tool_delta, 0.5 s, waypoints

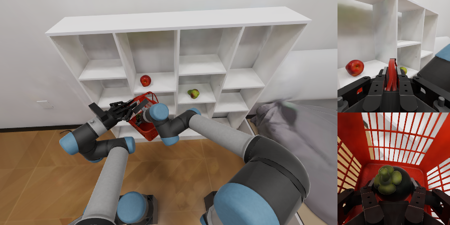R -184 664 490, -47 76 44, 62 -7 78, 55. L -185 468 431, 67 4 74, 74 0 -67, 15. Camera 1252, -2 78 63, 100 3 0

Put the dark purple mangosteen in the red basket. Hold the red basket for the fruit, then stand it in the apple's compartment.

R515501512500502511466 L500500500500500500485
